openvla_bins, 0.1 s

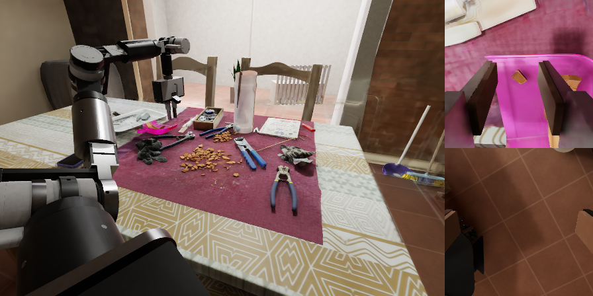R 538 340 -149, 19 75 64, 65 39 -66, 74. L -228 -145 965, -1 89 46, -51 40 -76, 27. Base. Head 50 28. Camera 387, 0 -89 -46

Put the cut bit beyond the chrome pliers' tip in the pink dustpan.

128 128 128 128 128 128 255 132 129 126 128 132 130 98 128 128 128 128 128
